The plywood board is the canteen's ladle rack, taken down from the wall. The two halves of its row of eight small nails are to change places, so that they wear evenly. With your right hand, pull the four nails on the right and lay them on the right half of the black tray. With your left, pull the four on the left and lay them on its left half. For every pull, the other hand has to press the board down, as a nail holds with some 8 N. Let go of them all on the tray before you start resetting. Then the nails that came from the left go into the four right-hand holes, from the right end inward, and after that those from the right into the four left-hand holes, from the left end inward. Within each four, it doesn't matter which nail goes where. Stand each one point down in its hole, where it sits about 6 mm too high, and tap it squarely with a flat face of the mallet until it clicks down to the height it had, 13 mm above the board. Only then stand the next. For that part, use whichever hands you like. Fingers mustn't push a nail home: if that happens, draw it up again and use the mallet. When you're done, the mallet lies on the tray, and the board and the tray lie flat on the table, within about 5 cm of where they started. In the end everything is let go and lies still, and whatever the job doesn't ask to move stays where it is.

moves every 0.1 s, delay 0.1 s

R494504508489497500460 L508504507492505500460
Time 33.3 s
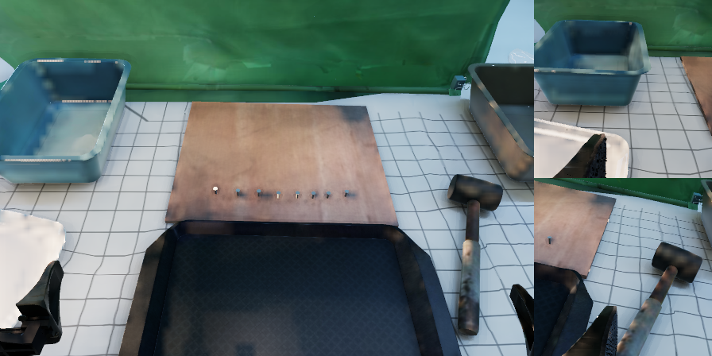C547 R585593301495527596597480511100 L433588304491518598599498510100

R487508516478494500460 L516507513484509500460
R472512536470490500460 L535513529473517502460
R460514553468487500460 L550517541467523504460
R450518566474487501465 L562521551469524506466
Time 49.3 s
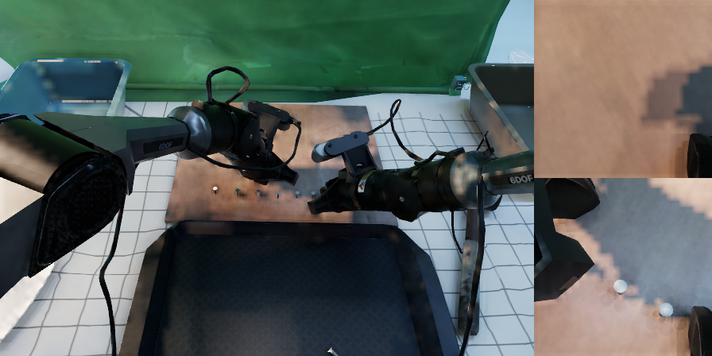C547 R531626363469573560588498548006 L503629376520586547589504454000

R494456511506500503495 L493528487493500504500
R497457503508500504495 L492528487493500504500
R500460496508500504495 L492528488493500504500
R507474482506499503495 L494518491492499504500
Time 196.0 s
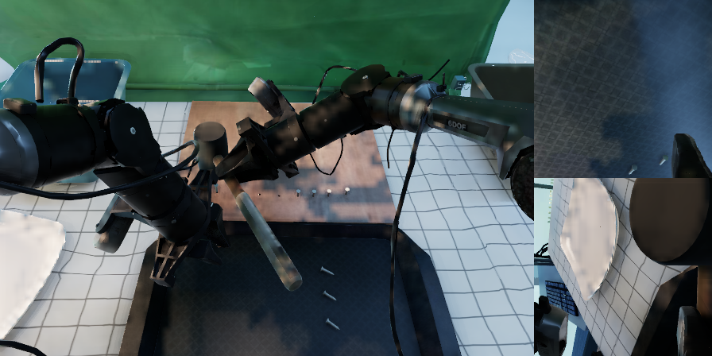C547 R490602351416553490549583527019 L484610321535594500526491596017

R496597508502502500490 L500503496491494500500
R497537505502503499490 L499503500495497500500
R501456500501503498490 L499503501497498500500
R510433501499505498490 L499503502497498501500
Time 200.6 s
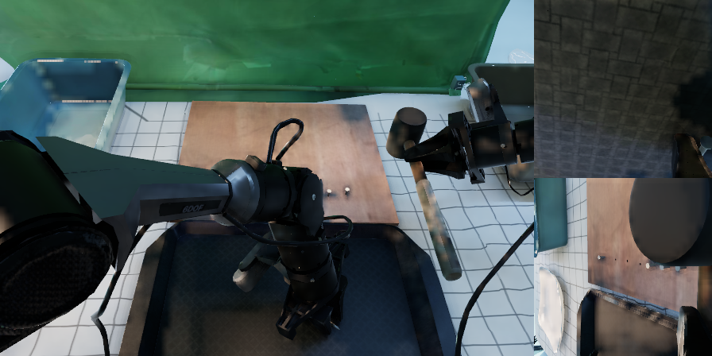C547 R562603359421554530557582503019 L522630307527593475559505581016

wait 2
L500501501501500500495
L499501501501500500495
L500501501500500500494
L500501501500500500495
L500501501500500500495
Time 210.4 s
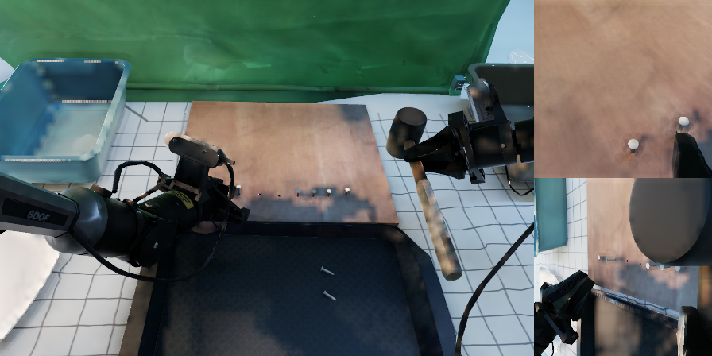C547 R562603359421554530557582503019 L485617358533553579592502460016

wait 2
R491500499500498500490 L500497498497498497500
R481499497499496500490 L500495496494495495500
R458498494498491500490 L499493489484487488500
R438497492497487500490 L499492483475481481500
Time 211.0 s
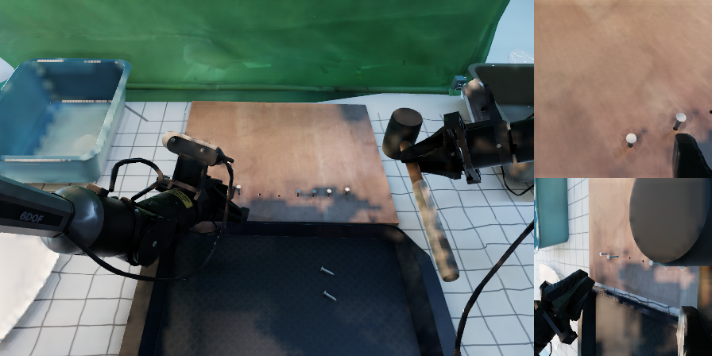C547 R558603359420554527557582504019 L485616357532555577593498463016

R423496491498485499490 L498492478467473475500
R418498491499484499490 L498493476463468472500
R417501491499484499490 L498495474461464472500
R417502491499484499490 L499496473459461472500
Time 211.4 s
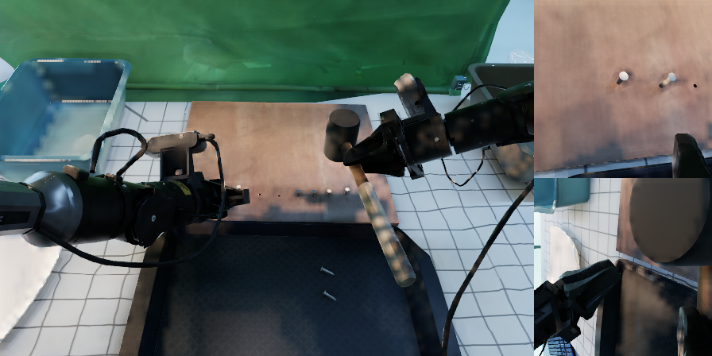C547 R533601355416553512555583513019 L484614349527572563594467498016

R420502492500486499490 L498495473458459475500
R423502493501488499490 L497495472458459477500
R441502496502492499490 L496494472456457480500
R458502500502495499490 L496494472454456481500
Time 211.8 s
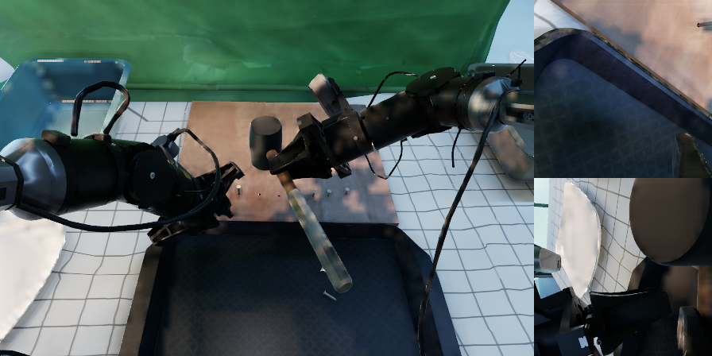C547 R506601351415553496551583523019 L483613340526589537570456555016

R479503503 L497494473454456485500
R493503507 L497496473453458488500
R499553509 L497500478461467492500
R499602510 L498502483469476495500
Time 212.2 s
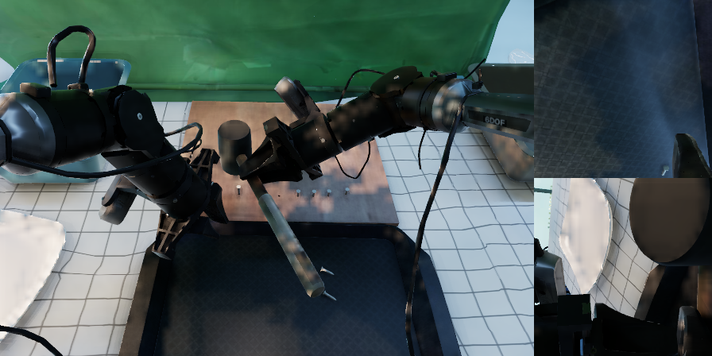C547 R498602349416553492550583526019 L483610331532594507527484595016

R500543507 L499503490481486498500
R503460502 L499503496490493500500
R512434503499504498490 L499503500495497500500
R520451504500504499490 L499503501497498500500
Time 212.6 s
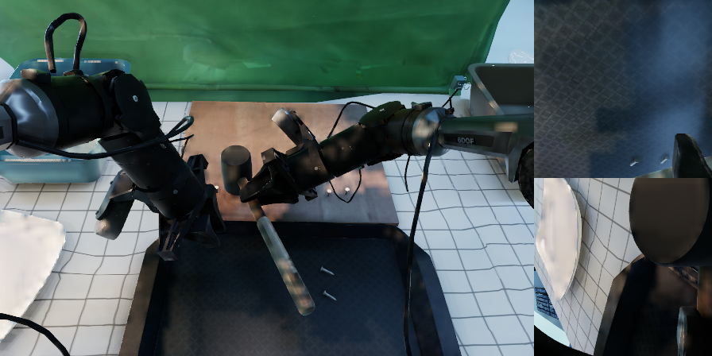C547 R498611350416554493551582525019 L483609327536593494512501599016

R543482508500507500490 L507506499497501500500
R564503511498510498490 L514508497497504501500
R581507514498514498490 L534512491497511501500
R587503515500516499490 L551514486497516501500
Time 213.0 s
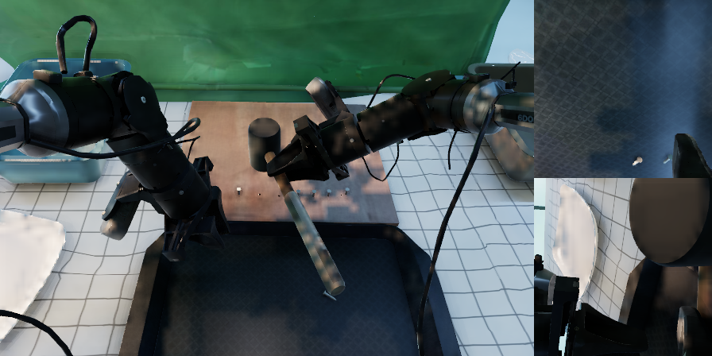C547 R512602352416554500553582519019 L486611327535593492515503599016

R588500514502516499490 L565518482498520501500
R586500513502516500490 L571520480498521500500
R582500512503516501490 L570520480499520500500
R579501511503516501490 L566520481500518499500
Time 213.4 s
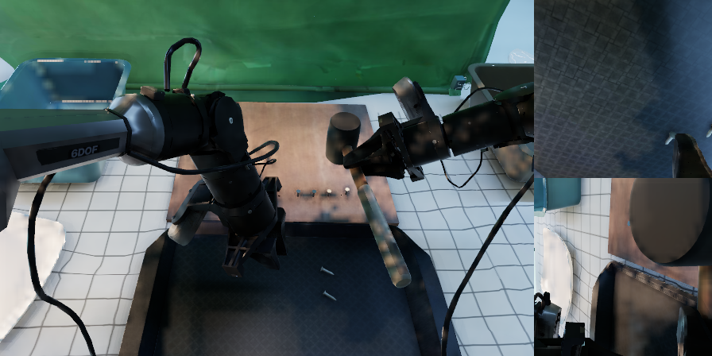C547 R537603356418555514557582510019 L504615323533593484534504594016

R561500508503512501490 L550515485501514499500
R544499506503508501490 L536511489501509500500
R522498502502504501490 L519507496500505500500
R508498499 L508504499
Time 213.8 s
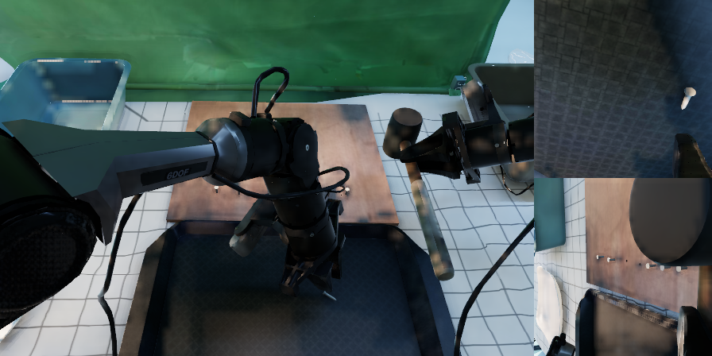C547 R561604360422555530558582503019 L523621318531593479550503586016

R501498498 L501504500
R500498499 L500503500
R500498499 L500503500
R500498499 L500503500
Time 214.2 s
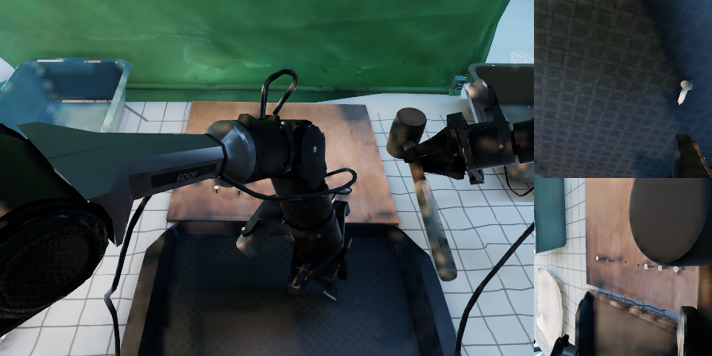C547 R561604360421554530557582503019 L524621318531593479551503586016

L499502500
hold
hold
hold
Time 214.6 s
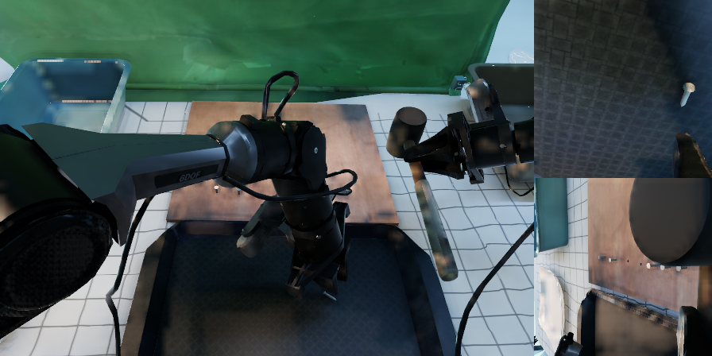C547 R561603359421553530557582503019 L524622317530593478551504586016

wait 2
L499504501
L498508501
L497515502500501500500
L496522503
L496523503501501500500
L497521503
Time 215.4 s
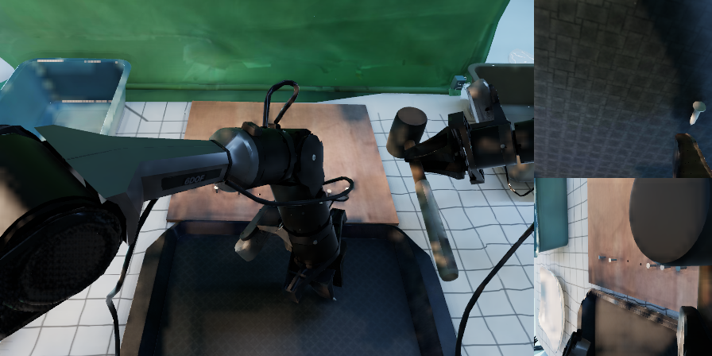C547 R561603359421553530557582503019 L523626317528593476553506585016

L499515503
L500510503
L500506502
L500503502
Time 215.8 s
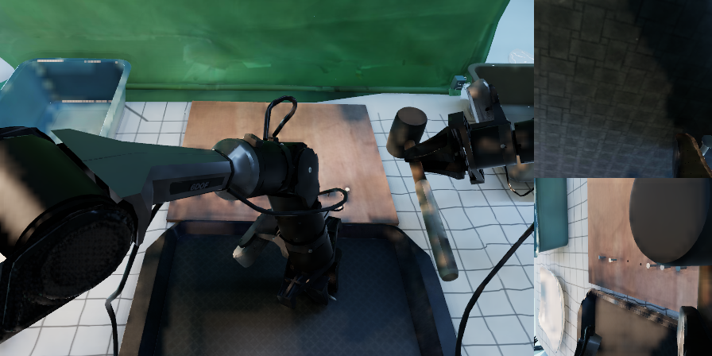C547 R561603359421553530557582503019 L522630318528593476554505584016

L500502502
L500502502
L500502501
L500502501
L500502501
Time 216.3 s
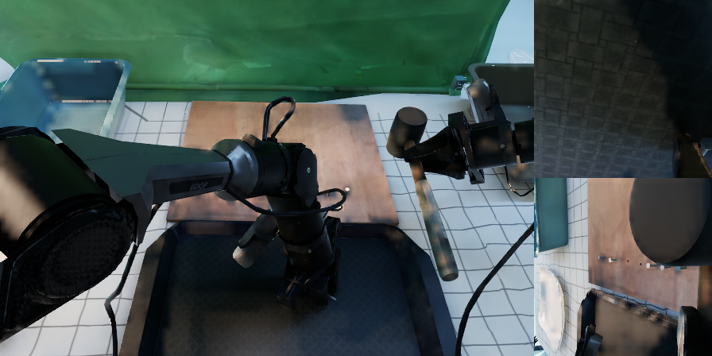C547 R561603359421553530557582503019 L522630318529593477553505584016

L500502501
hold
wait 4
L500501500500501500495
L500501500500501500495
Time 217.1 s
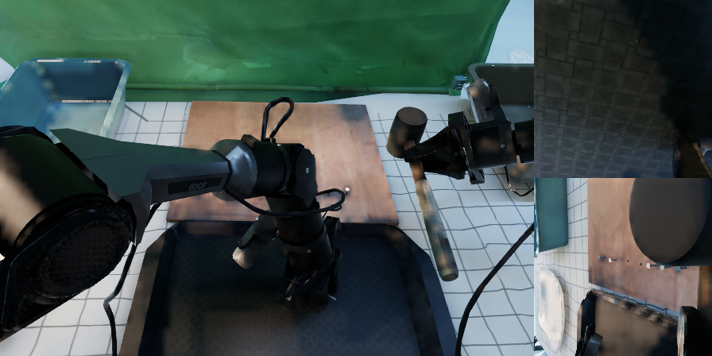C547 R561603359421553530557582503019 L522630318529593477553505585015

L500501500500500500495
L500501500500500500495
L500501500500500500495
L500501500499500500495
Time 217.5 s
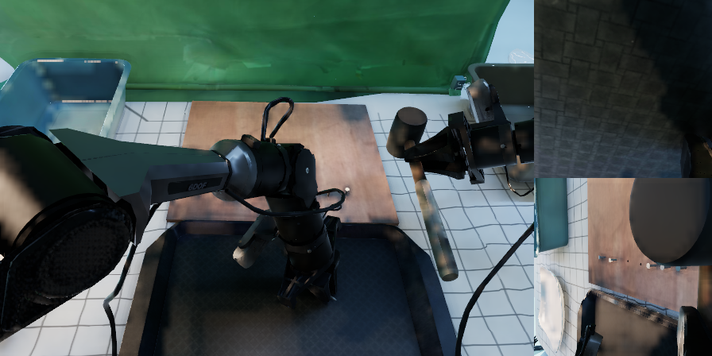C547 R561603359421553530557582503019 L523630318530593477553504585006

L500501500499500500495
L499501500499500500495
L499497500499500501506
L500492500
L497484503504503499500
L494475506509506498500
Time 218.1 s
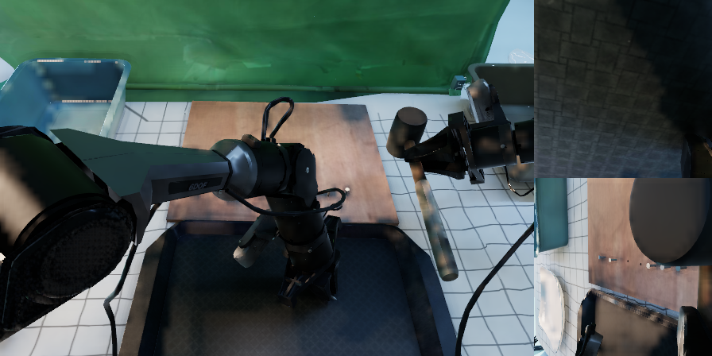C547 R561603359421553530557582503019 L523630318530593477553504585006

L487472516523515496500
L481469525536523494500
L477471534546532495500
L475473538551536497500
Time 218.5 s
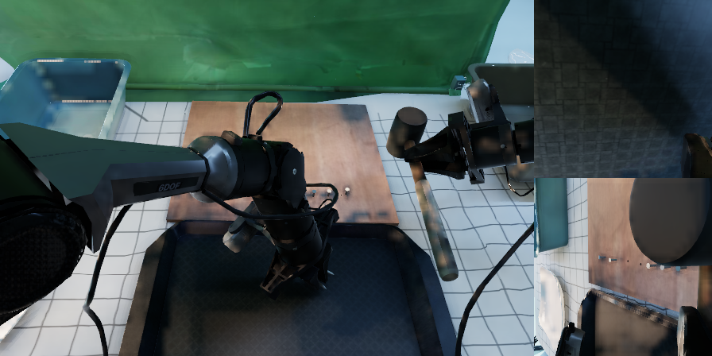C547 R561603359421553530557582503019 L518626322530595495566483573006

L475473540553538501500
L475473540554538505500
L475471540553537509500
L475470540553535512500
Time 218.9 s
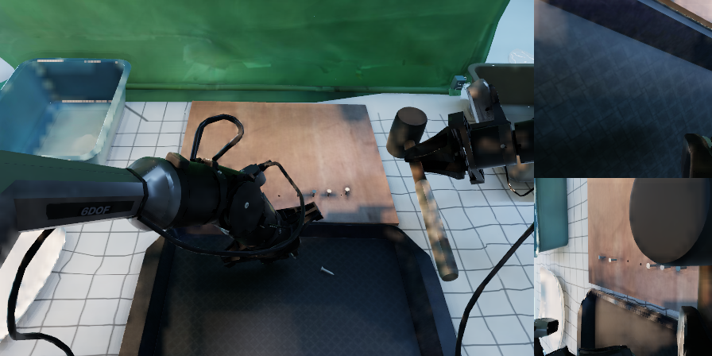C547 R561603359421553530557582503019 L508622334533589533588459523006

L477470538550533514500
L486474527537522511500
L486473527537521513500
L485478529535518513500
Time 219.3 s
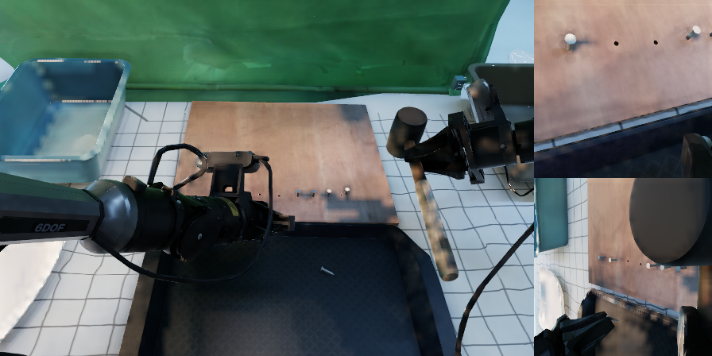C547 R561603359421553530557582503019 L501618344537572559593475473006

L483483533535517514500
L490495530526511510500
L495508526516506506500
L499510519508502502500
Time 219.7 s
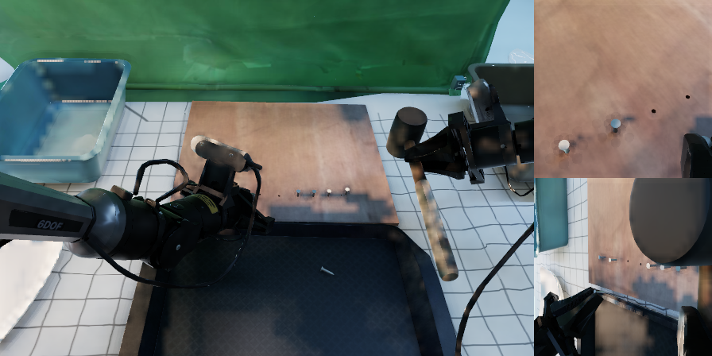C547 R561603359421553530557582503019 L495617354538556573589500454006

L501507514504500500500
L503497511503500499500
L504491508503500498500
L504488507503500498500
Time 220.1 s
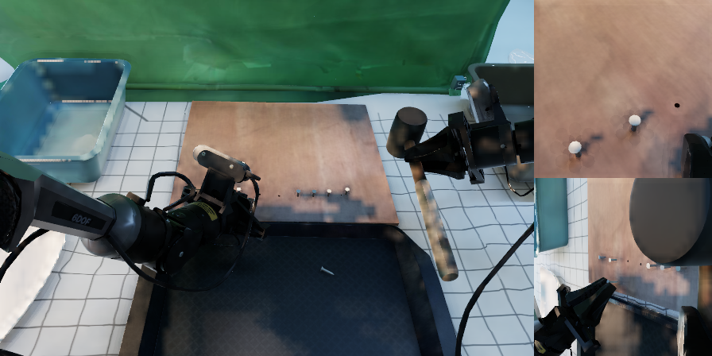C547 R561603359421553530557582503019 L494623356537556574589503454006

L504488506503500498500
L504488506503500498500
L503489506503500498500
L503490504
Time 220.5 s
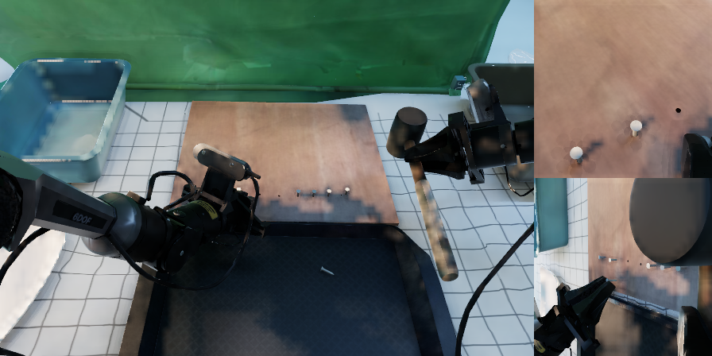C547 R561603359421553530557582503019 L495622357537555575589503454006

L502493503
L501494501
L501495501
L501496500
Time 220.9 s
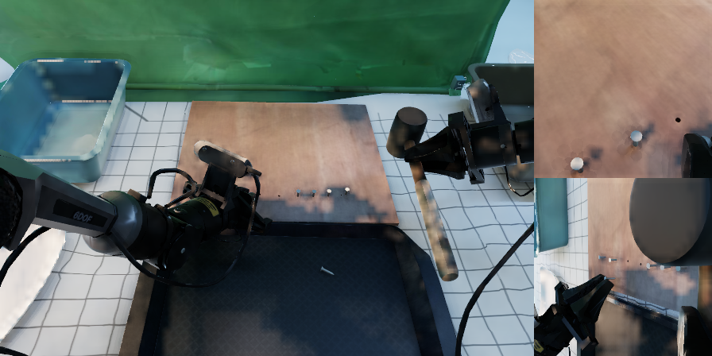C547 R561603359421553530557582503019 L495621358538553576589503454006

L500497500
hold
hold
hold
